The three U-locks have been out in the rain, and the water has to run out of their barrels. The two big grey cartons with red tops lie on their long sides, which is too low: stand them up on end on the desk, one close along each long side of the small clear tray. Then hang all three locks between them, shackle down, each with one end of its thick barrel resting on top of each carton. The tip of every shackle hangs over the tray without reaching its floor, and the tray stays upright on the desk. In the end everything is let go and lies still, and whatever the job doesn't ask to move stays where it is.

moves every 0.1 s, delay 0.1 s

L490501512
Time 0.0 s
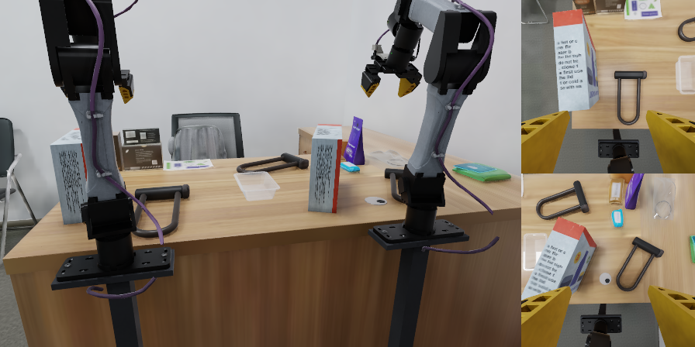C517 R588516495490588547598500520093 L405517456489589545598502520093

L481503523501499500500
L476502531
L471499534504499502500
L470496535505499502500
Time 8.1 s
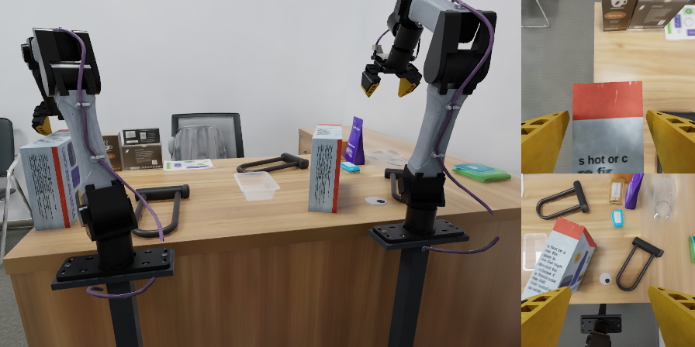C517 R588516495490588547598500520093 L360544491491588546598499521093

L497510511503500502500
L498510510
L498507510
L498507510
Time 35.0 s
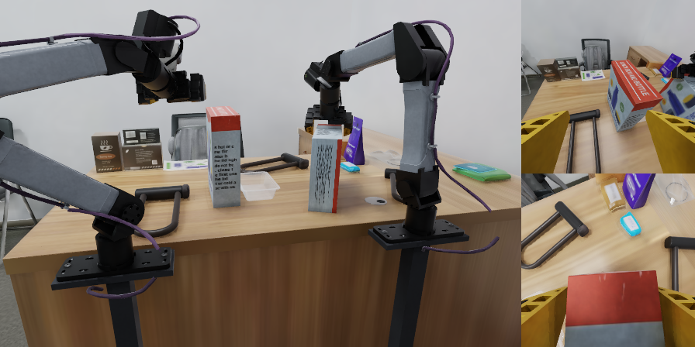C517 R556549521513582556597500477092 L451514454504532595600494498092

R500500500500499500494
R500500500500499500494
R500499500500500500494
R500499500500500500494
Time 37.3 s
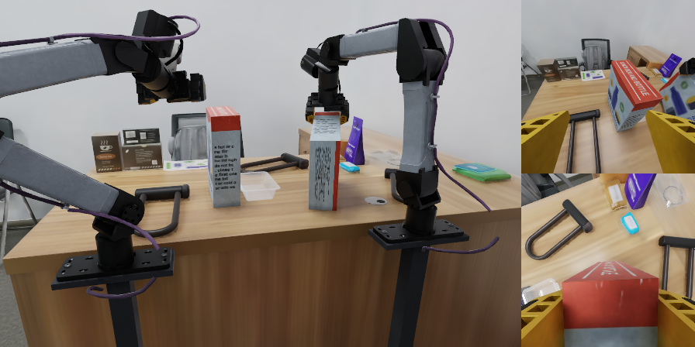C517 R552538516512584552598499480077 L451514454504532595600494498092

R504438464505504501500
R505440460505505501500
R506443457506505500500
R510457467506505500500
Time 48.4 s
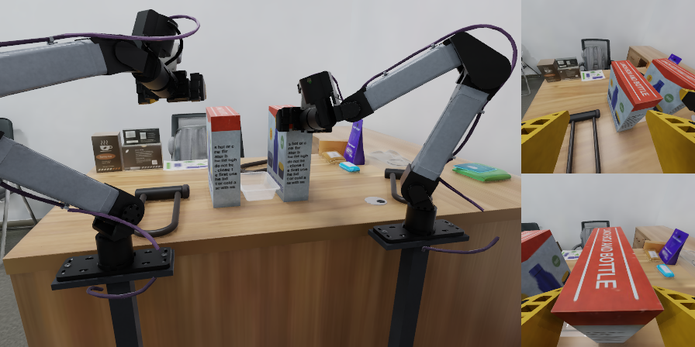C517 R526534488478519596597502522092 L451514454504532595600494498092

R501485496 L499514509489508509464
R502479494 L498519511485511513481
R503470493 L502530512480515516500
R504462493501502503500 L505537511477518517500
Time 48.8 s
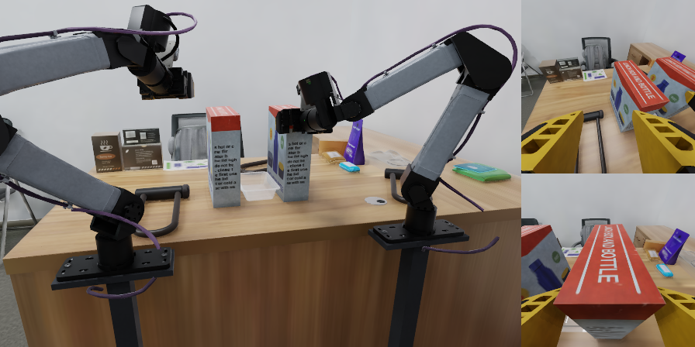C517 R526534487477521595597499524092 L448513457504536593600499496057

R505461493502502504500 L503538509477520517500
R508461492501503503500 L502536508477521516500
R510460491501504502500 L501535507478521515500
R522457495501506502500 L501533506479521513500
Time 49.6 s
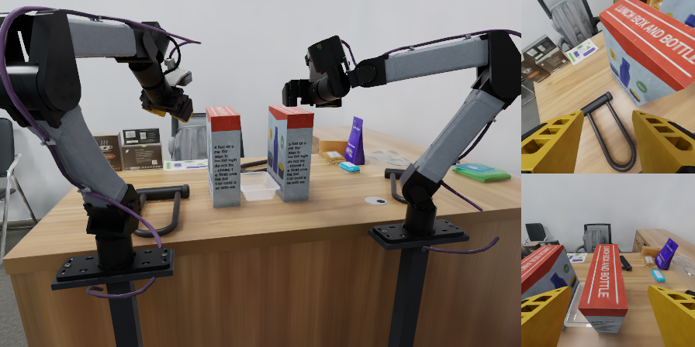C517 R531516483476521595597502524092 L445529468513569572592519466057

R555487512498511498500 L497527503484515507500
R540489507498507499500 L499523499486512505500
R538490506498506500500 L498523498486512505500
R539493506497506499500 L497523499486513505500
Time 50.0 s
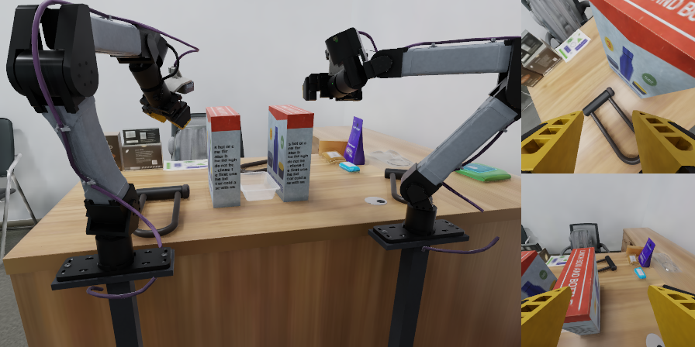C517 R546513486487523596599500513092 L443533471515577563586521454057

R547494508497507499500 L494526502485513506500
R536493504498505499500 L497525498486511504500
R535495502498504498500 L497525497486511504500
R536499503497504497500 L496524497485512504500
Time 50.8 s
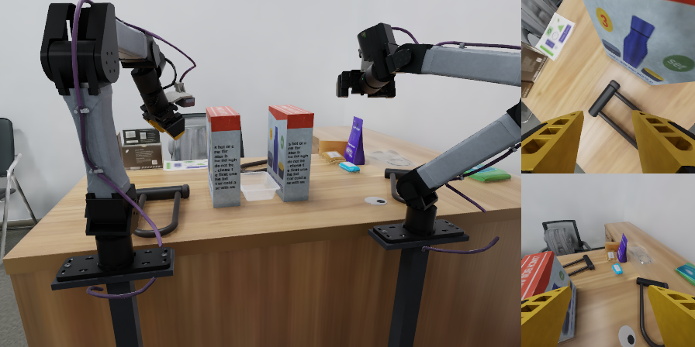C517 R570513491503529596600500497092 L438542479515587546574521436057

R543503500496507496500 L493528498483513503500
R532502499497504497500 L496526493484511502500
R514502498498500498500 L494530494482514503500
R501501497499497498500 L491534497480516504500
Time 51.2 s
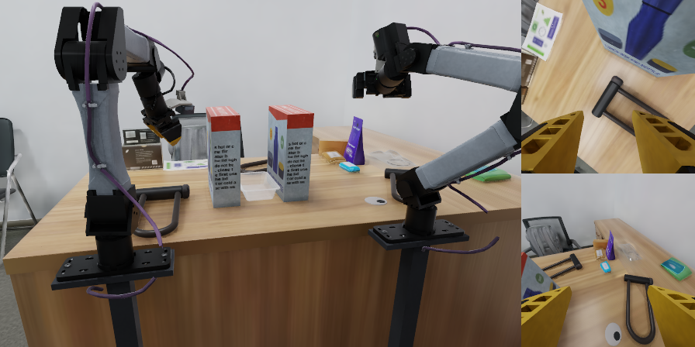C517 R583514492512533594599497488092 L435548482515592537565519426057

R499500498499497498500 L487540501477519505500
R501498498 L485546498475520506500
R501498498 L485545494474522506500
R501496497 L485542490475521507500
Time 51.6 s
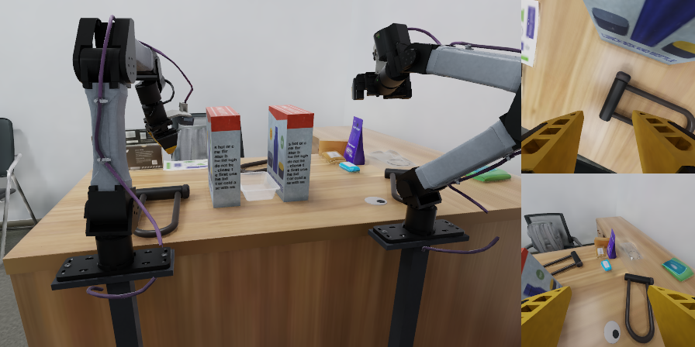C517 R582515492510534594599496491092 L431556490514596524552514416057

R502496498 L488532485478516505500
R502496498 L490531480479515505500
R502496499 L491528478479514505500
R501497499 L491529480479513505500
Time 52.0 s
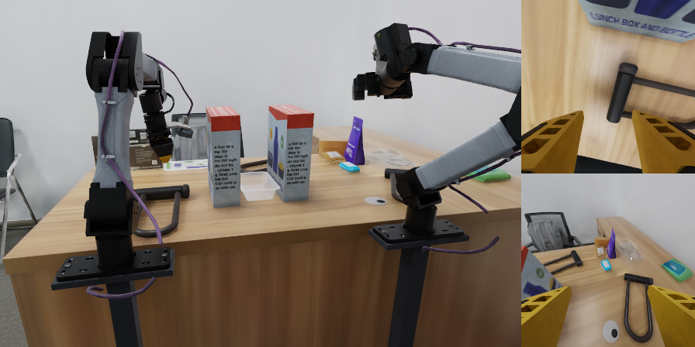C517 R582515491510534594599495491092 L427564493510599511536507407057

R501497500 L493527478480510504500
R501497500 L495524475480509503500
R501497500 L496521474480508502500
R501498500 L497521475481508502500
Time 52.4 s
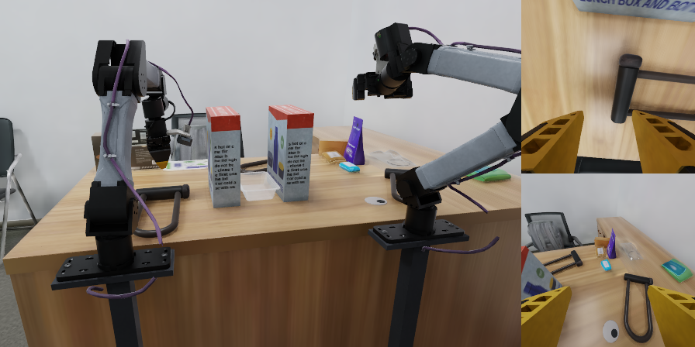C517 R582515491510534594599495491092 L426569495507600504528502404057

R501498500 L498522474480508502500
R500498500 L499522472480508502500
R500498500 L499521473480508502500
R500498500 L500518472481506502500
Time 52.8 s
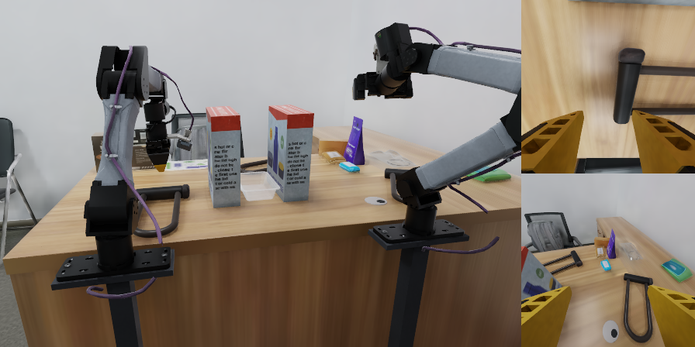C517 R582515491510534594599495491092 L424572495505600499522498402057

R500498500 L501515472483505502500
R500498500 L502512472484503501500
R500498500 L502511473485503500500
R500498500 L502511473485502500500
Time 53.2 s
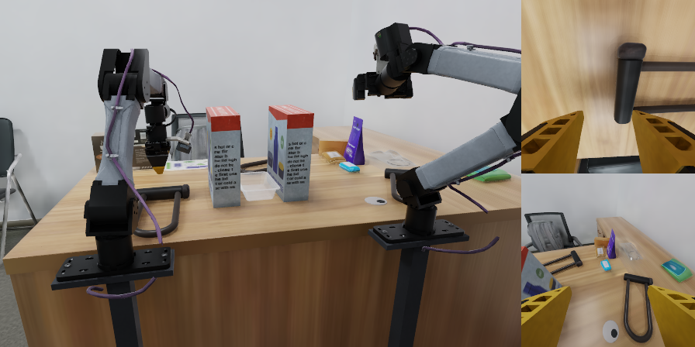C517 R582515491510534594599495491092 L424573495503600497520496402057

R500498500 L503511473485502500500
L502510475486501500500
L502507478488501500500
L502503482491501500500
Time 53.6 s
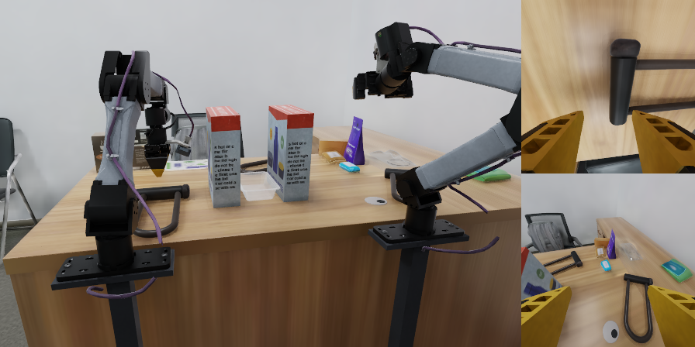C517 R582514491510533594599495491092 L424575492503599490519490402057

L502500488494501500500
L502500492496500500500
L502501496
L502501499
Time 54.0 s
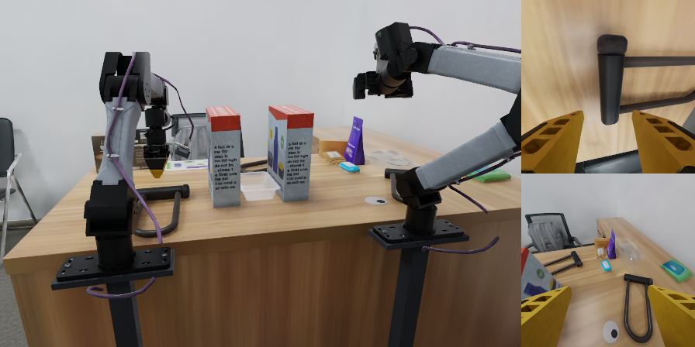C517 R582514491510533594599495491092 L424576488503599484519483403057

hold
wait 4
L500507499
L501515497500500500500
L501523496
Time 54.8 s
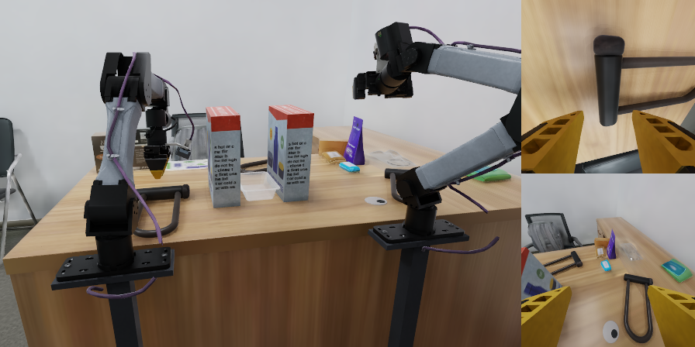C517 R582514491510533594599495491092 L424577487503598482519482403057

L501524500
L501522505505500500500
L500517508506500500500
L500514509506500500500
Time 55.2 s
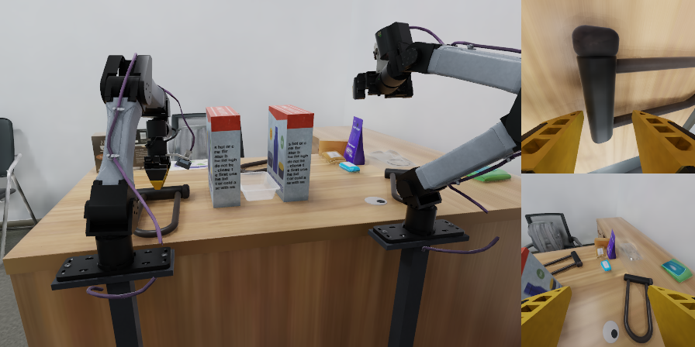C517 R582514491510533594599495491092 L425584483503598478518478404057

L500512509506500500500
L500512507505500500500
L501511506504500500500
L501511506504500500500
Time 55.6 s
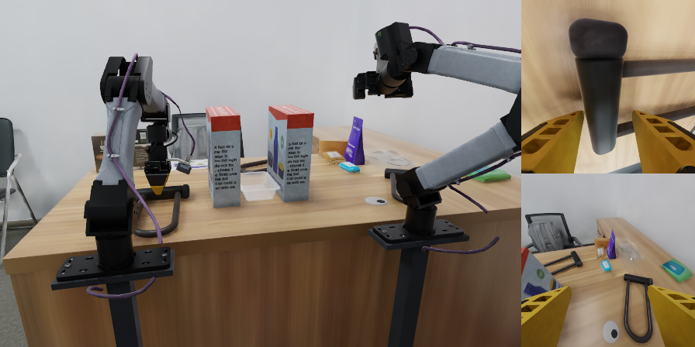C517 R582514491510533594599495491092 L425587484503598480518480404057

L500511506504500500500
L500512505503500500500
L500509505503500500500
L500506505503500500500
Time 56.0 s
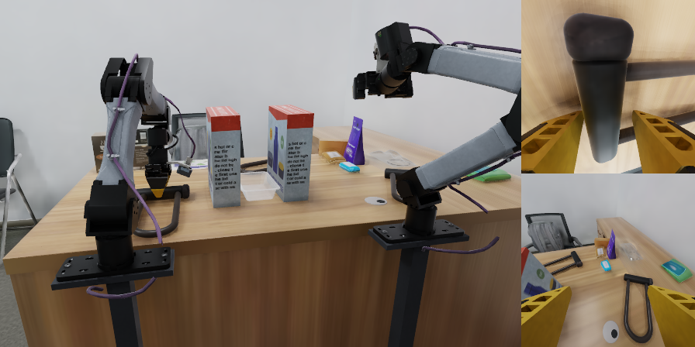C517 R582514491510533594599495491092 L425589484503598480518480404057

L500504505503500500500
L500504505503500500500
L500504504
L500504504
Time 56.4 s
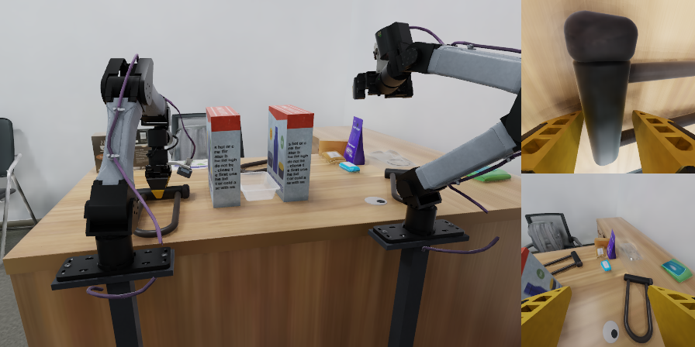C517 R582514491510533594599495491092 L425590484503598481518481404057

L500502504
L500500504
L500500503
hold
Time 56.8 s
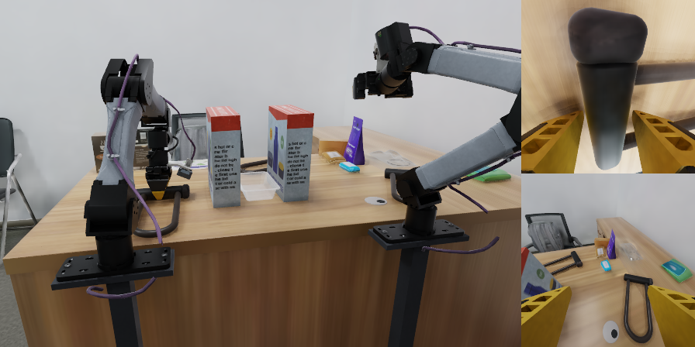C517 R582514491510533594599495491092 L425591485503598483518483403057

hold
hold
hold
L500499499500500500460
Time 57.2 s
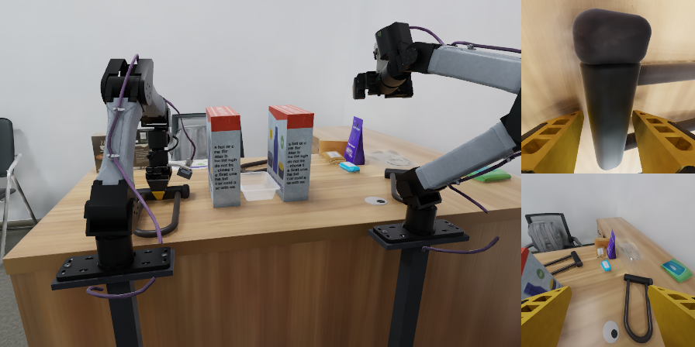C517 R582514491510533594599495491092 L425591485503599483518483403057

L500499499500500500460
L500499500500500500461
L500499501501500500461
L500499500501500500461
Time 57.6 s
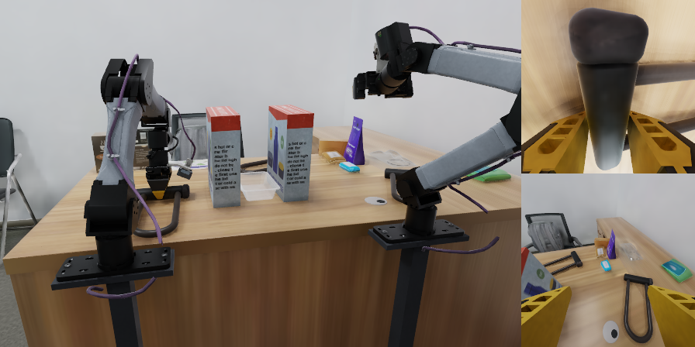C517 R582514491510533594599495491092 L425591485503598483518482403040

hold
hold
hold
hold
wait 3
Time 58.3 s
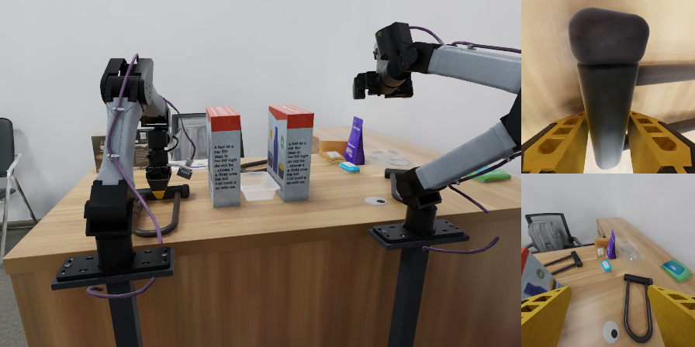C517 R582514491510533594599495491092 L425591485503599483518483403040

L500476500
L500454500501500499490
L502432498507499497490
L504410496513499496490
L505416491511499496490
L506430487506499495490
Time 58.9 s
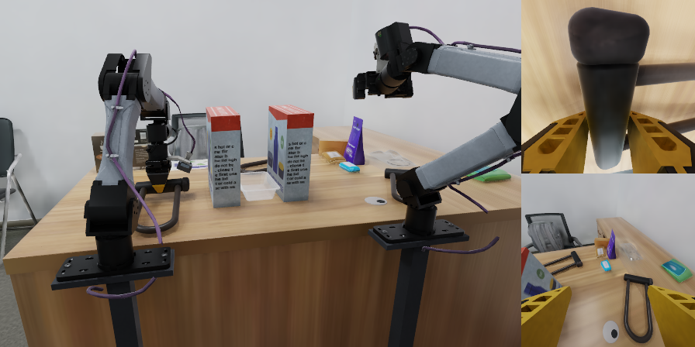C517 R582514491510533594599495491092 L424583488502600492518491402040

L509431479505499494490
L511425476506499492490
L511428479507500493490
L514413477512500492490
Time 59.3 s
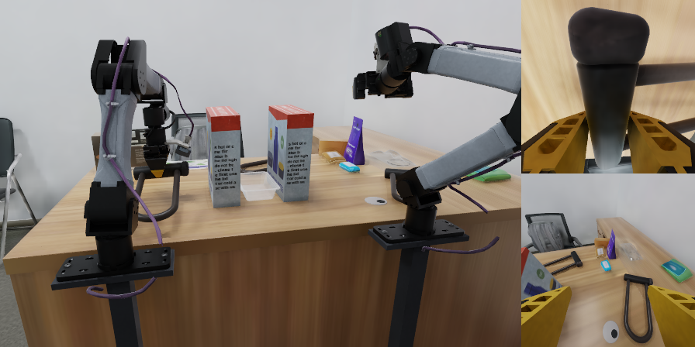C517 R582514491510533594599495491092 L425572486503600498518498402040

L512430480509500493490
L514423478511500492490
L516416475513500492490
L515424480512500493490
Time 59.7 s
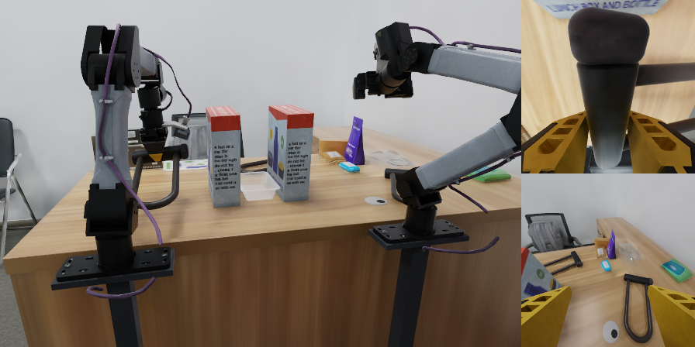C517 R582514491510533594599495491092 L427559482506600506518504402040

L517415477516500492490
L515432481513500493490
L520427476515500493490
L525419472517501492490
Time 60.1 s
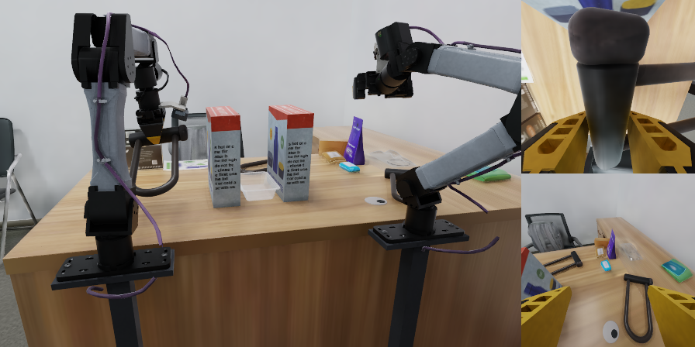C517 R582514491510533594599495491092 L428545478507599514518513402040

L523427477516500492490
L528420473520501492490
L533420470521501492490
L528433475518501493490
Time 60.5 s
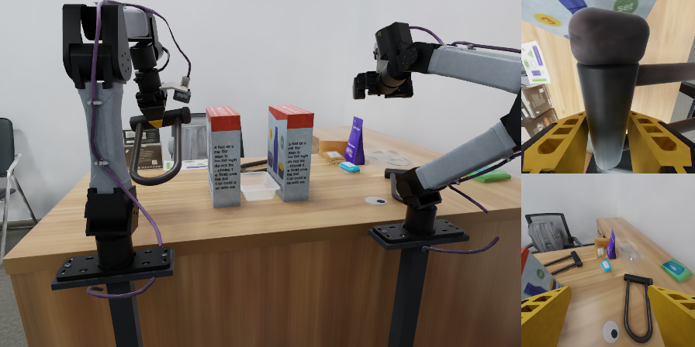C517 R582514491510533594599495491092 L434532473509597523516521404040

L536432476520501493490
L542433477523501493490
L549438481524501493490
L551441486525500492490
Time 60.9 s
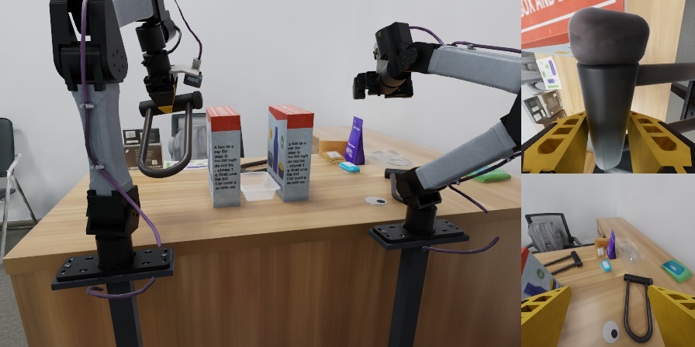C517 R582514491510533594599495491092 L445522465511595530509529405040

L544444492525498492490
L525451501523495492490
L526452508524494492490
L531451510527494490490
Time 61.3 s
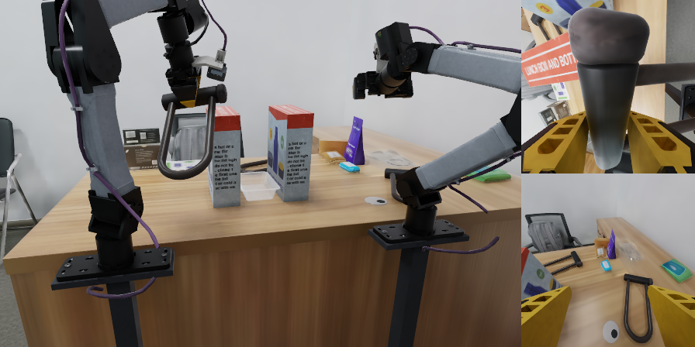C517 R582514491510533594599495491092 L460518458513593534502534406040

L541449511530496490490
L534450512527497487490
L533453514527495486490
L534456516527494487490
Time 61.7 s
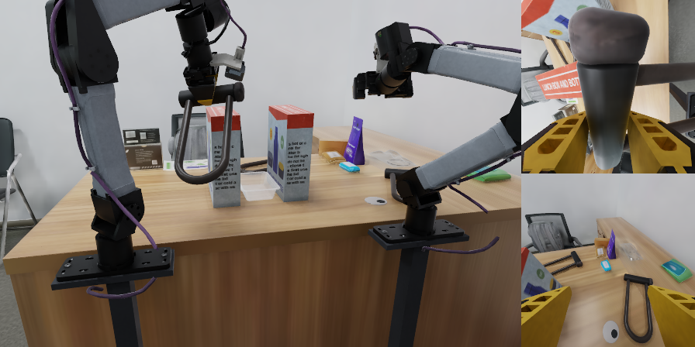C517 R582514491510533594599495491092 L471516456513590542498543410040

L541456518529495488490
L536454517526496485490
L539456523527495484490
L541459528528493485490
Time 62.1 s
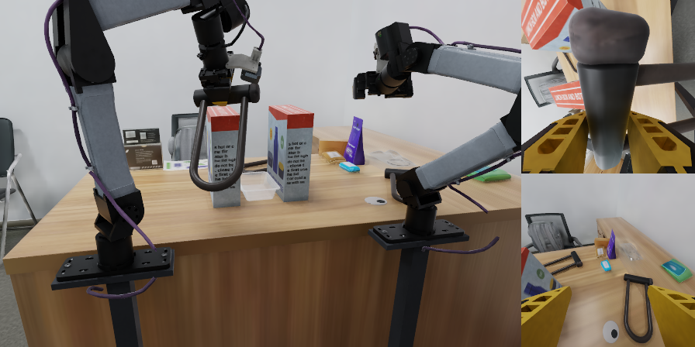C517 R582514491510533594599495491092 L480516454513586550493551414040

L548462531530493486490
L542460528526494484490
L541457531527493482490
L536453533529492482490
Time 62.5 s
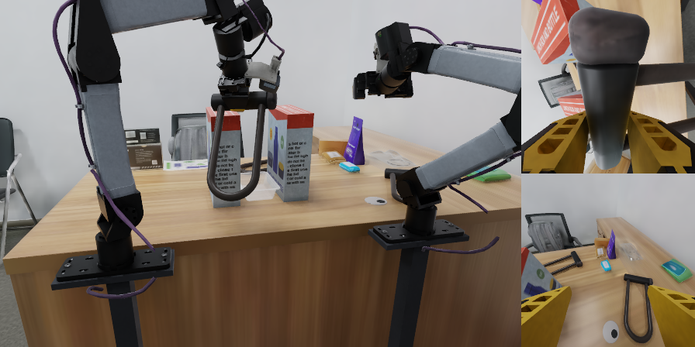C517 R582514491510533594599495491092 L492520455513581557489558420040

L534452533530492483490
L534453532529492482490
L527450529525492481490
L522447530525492481490
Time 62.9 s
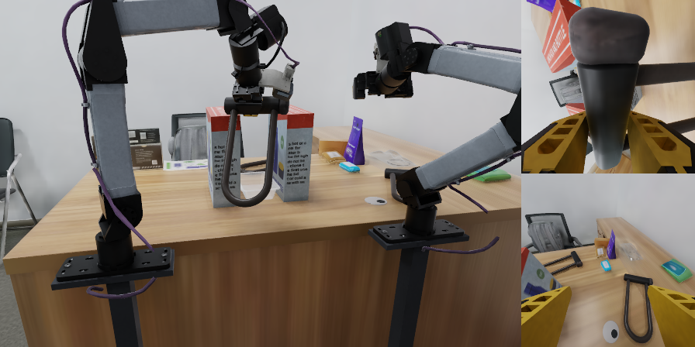C517 R582514491510533594599495491092 L498522458512576564488565425040

L518445531526491481490
L516444531526492481490
L517446531526492482490
L516444531525493483490
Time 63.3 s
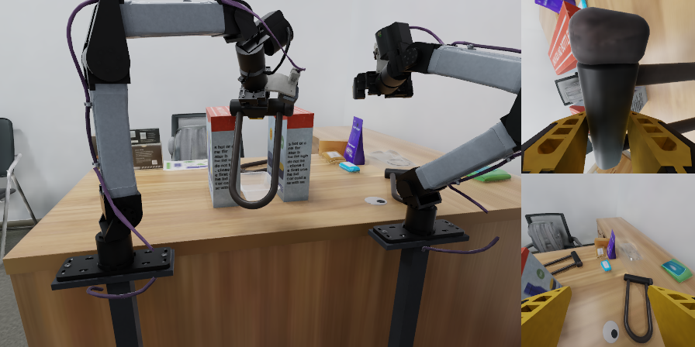C517 R582514491510533594599495491092 L500523460511572568489569429040

L514443531525492483490
L513442531526492483490
L510441529525492482490
L509441527523493482490
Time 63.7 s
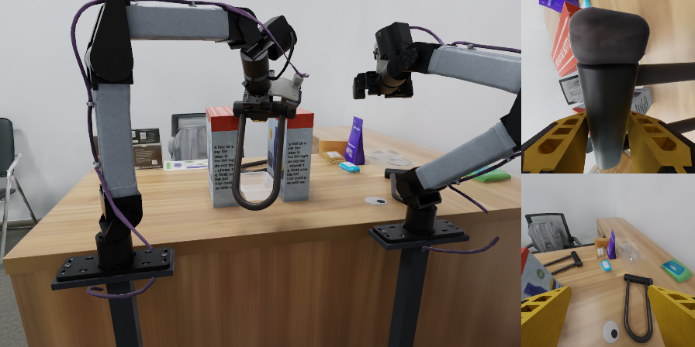C517 R582514491510533594599495491092 L502525463510569572488572432040

L508439524522493482490
L508438523522493481490
L508438523521493481490
L507438523521492481490
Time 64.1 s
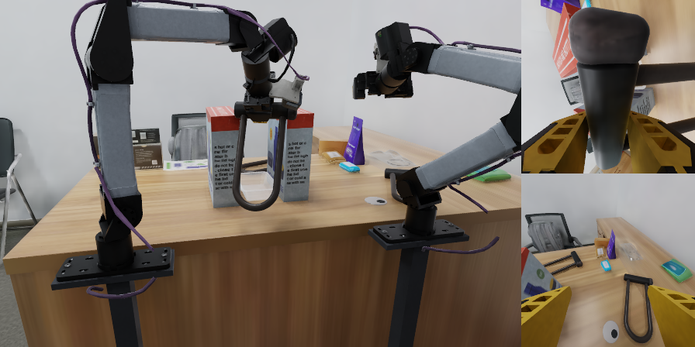C517 R582514491510533594599495491092 L503525464511568572487573433040

L507439521520493482490
L508442518519494482490
L508447515517495483490
L507457512514496485490
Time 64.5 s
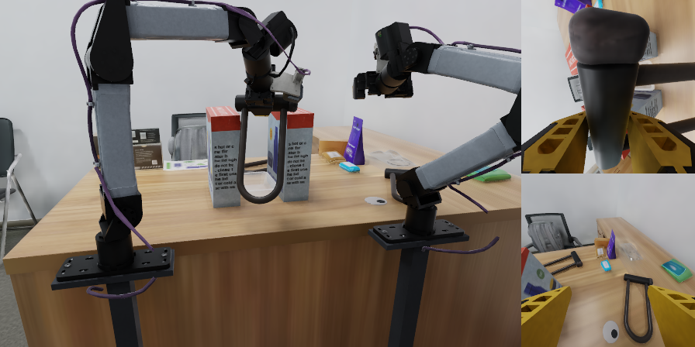C517 R582514491510533594599495491092 L503520466511562578492579439040

L505468508510497488490
L504477505507499490490
L504484503504500492490
L505490502503500494490
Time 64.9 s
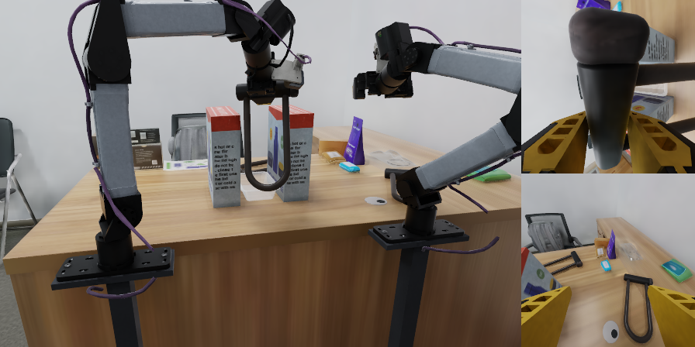C517 R582514491510533594599495491092 L504512469513554583500584445040

L505495501501500496490
L504499501
L503500501
L503501501
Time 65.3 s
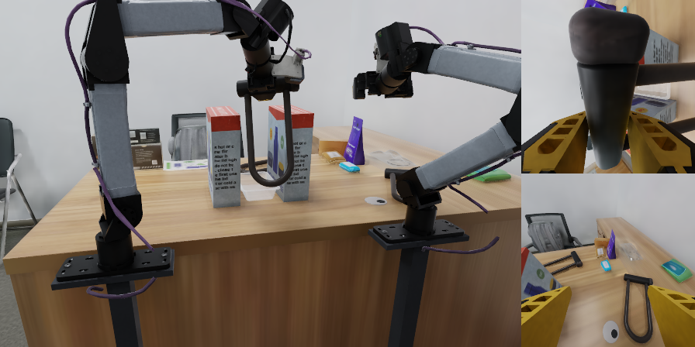C517 R582514491510533594599495491092 L504510469515552584503585447040

L503501500
L503502500
L502503500
L502503500
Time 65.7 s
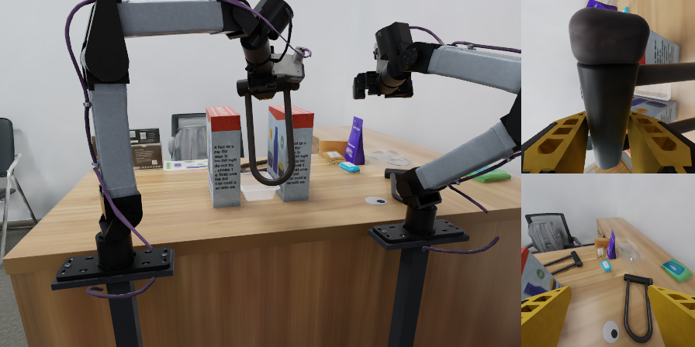C517 R582514491510533594599495491092 L504509469515552584504585447040

L502504500
L502504500
L502503500
L500499515505499501490
L498495529510498501490
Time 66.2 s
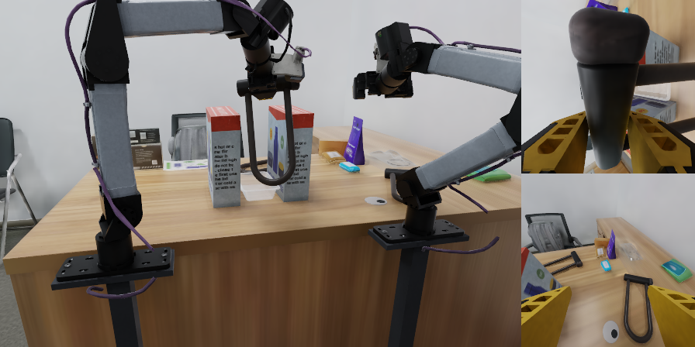C517 R582514491510533594599495491092 L505509469515551585505585448040

L497495530510497501490
L492504537510495504490
L490513539509494508490
L489522544509493511490
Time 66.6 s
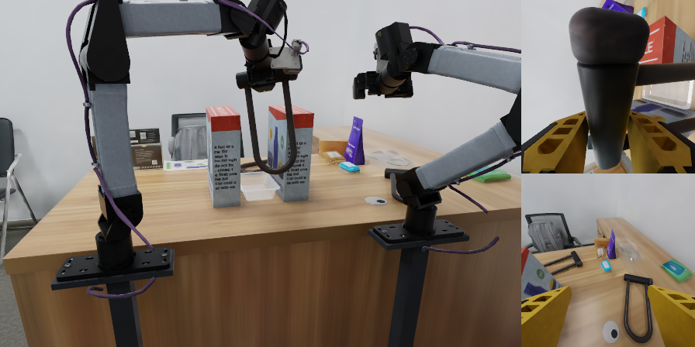C517 R582514491510533594599495491092 L503504477515542590510590457040

L488524547509491512490
L489524549510489511490
L489521548510488509490
L489517546511488508490
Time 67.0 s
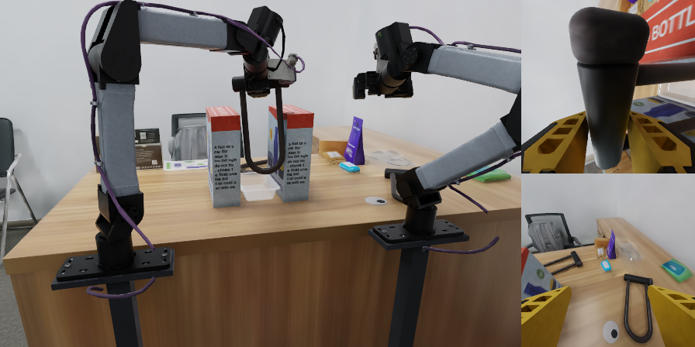C517 R582514491510533594599495491093 L500509490503535594506593465040

L487515545511487507490
L486514543511486506490
L486515542511486506490
L488514539510487505490
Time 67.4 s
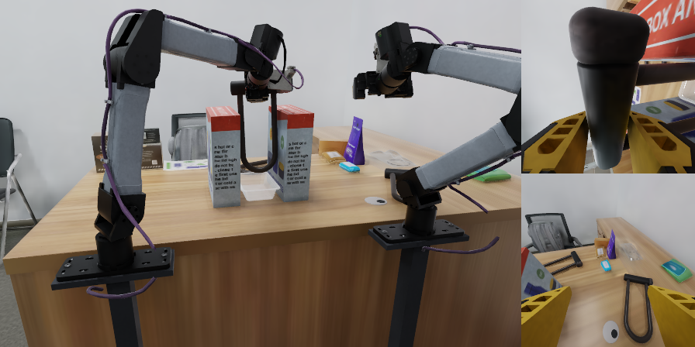C517 R582514491510533594599495491093 L496513504489525596505597475040

L490510534509488504490
L491505528508490503490
L494503519506493502490
L496500511505496500490
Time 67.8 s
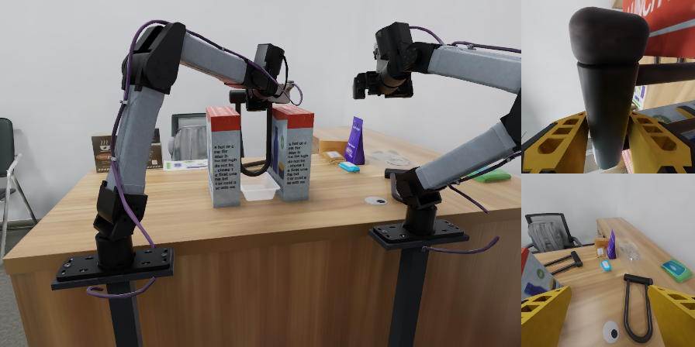C517 R582514491510533594599495491093 L495519512480521596503598480040

L497499506504498500490
L498502505
L498508505501499501490
L498513504
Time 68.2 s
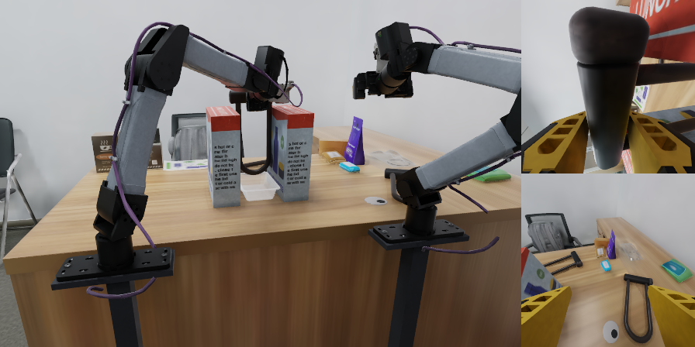C517 R582514491510533594599495491093 L494518513478518596505598483040

L499517504498500502490
L499518504
L499518504
L499519504
L499518504
L499518504
L499518504
L499518504
L499518504
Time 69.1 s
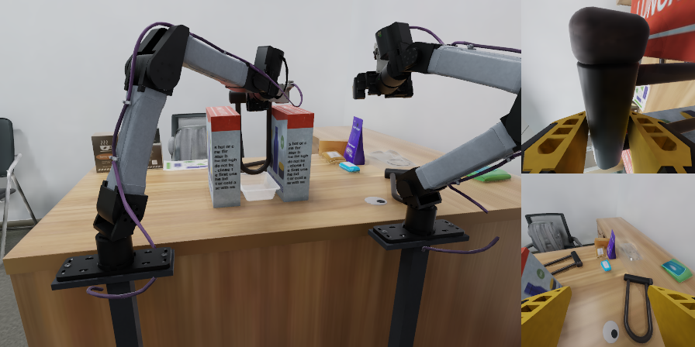C517 R582514491510533594599495491093 L494519513478517596505598483040

L499514503
L499507502
hold
hold
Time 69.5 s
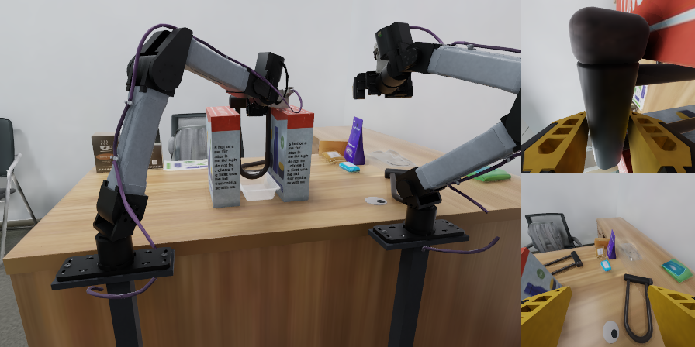C517 R582514491510533594599495491093 L494522514477518596504598482040

hold
L500502500
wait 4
L500501500500500500537
L500501500500500500537
